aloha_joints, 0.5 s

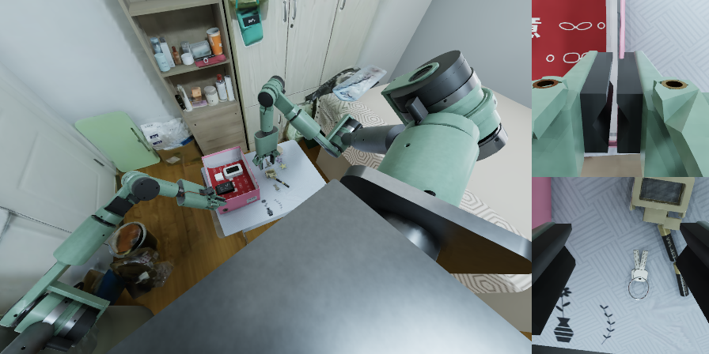R joints 128 -68 -95 -94 39 125 36, 510 -360 129, 0 0 -100, -11 -99 0, 50. L joints 38 101 -41 -66 -59 70 39, 483 -102 103, -15 -55 -82, -97 25 0, 3. Torso joints 597. Base. Head -38 55. Camera 95 -40 787, 45 -34 -82, -61 -79 0
[0.660, 1.770, -0.713, -1.153, -1.023, 1.228, 0.680, 0.04, 2.235, -1.188, -1.665, -1.642, 0.687, 2.177, 0.634, 0.66, 0.597, 0.000, 0.000, 0.000, -0.657, 0.966]

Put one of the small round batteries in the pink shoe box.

[0.660, 1.769, -0.713, -1.153, -1.023, 1.228, 0.680, 0.00, 2.082, -1.076, -1.722, -1.676, 0.778, 2.005, 0.251, 0.69, 0.597, 0.000, 0.000, 0.000, -0.655, 0.965]
